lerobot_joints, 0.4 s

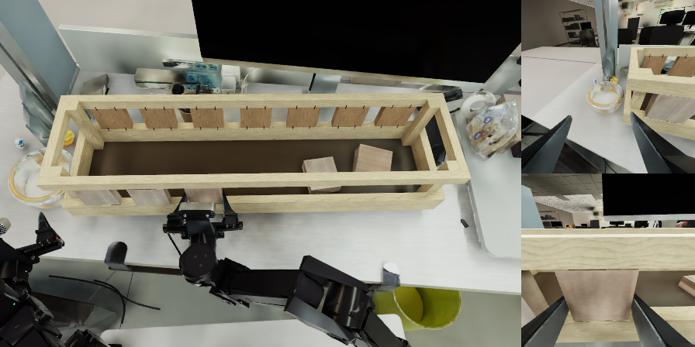R joints 68 126 69 55 65 1, 334 104 135, 100 5 -4, 5 -100 0, 77. L joints 54 36 18 3 34 8, 238 461 186, 92 31 -25, 32 -95 -1, 86. Camera 0 -2 892, 46 -2 -89, 1 -100 3
{"right_j1.pos": 67.7, "right_j2.pos": 126.4, "right_j3.pos": 68.8, "right_j4.pos": 55.1, "right_j5.pos": 65.5, "right_j6.pos": 1.2, "right_grip.pos": 88, "left_j1.pos": 53.9, "left_j2.pos": 36.3, "left_j3.pos": 17.6, "left_j4.pos": 3.2, "left_j5.pos": 34.1, "left_j6.pos": 8.0, "left_grip.pos": 99}

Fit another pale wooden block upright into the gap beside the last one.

{"right_j1.pos": 67.6, "right_j2.pos": 126.3, "right_j3.pos": 68.7, "right_j4.pos": 54.9, "right_j5.pos": 65.0, "right_j6.pos": 1.2, "right_grip.pos": 100, "left_j1.pos": 53.9, "left_j2.pos": 36.3, "left_j3.pos": 17.6, "left_j4.pos": 3.2, "left_j5.pos": 34.1, "left_j6.pos": 8.0, "left_grip.pos": 100}
